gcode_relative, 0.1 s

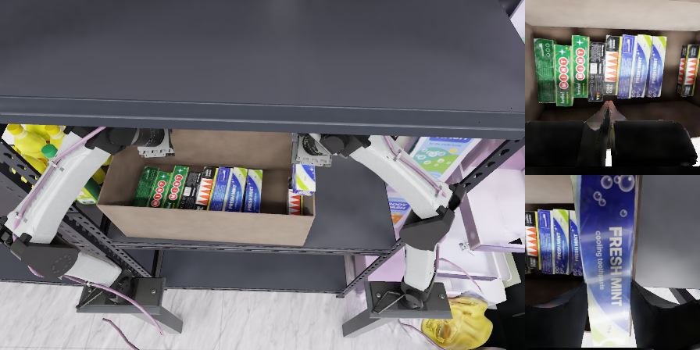R 270 -88 279, 57 10 -82, -1 -99 -13, 44. L 273 243 300, 58 -15 -80, -4 -99 16, 0. Camera -199 16 948, 53 0 -85, 1 -100 1

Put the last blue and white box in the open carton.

T1 G91 G1 X0.9 Y8.8 Z-30.0 A-2.1 B0.8 C-0.6 S19.9
T2 G91 G1 X0.0 Y0.0 Z0.0 A0.0 B0.0 C0.0 S0.3
